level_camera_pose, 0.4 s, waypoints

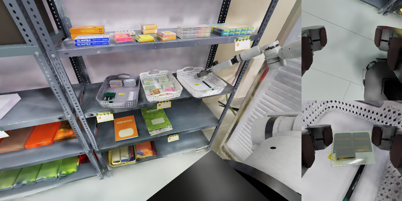R 377 479 950, -52 64 56, 75 2 66, 77. L -612 613 85, -14 96 25, 83 -3 55, 102. Base. Head -33 38. Camera 545, -1 61 79, 100 1 0
R594620487448564556575502566077 L347653271486596525583497555102 B500500500 E500500

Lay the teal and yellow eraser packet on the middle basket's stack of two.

R604613476447564556575503567076
